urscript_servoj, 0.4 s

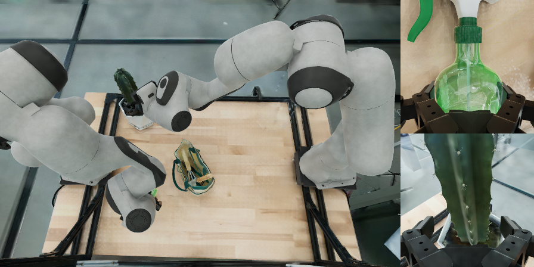R joints -12 33 1 -101 -110 153 87, 213 281 234, 58 62 -52, 70 -71 -6, 85. L joints -41 7 3 -163 21 146 16, -124 241 42, 38 18 -91, 37 87 33, 73. Camera -309 16 1024, 43 1 -90, 2 -100 0
servoj([-0.2073, 0.5844, 0.0234, -1.7685, -1.9204, 2.6708, 1.5269]) # right
rq_move(0) # right
servoj([-0.7182, 0.1261, 0.0584, -2.8399, 0.3610, 2.5464, 0.2757]) # left
rq_move(35) # left

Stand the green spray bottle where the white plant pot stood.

servoj([-0.2311, 0.3421, 0.0927, -1.9916, -1.2225, 2.4821, 1.3902]) # right
rq_move(120) # right
servoj([-0.7019, -0.0235, 0.0642, -2.8613, 0.3515, 2.3807, 0.3504]) # left
rq_move(155) # left
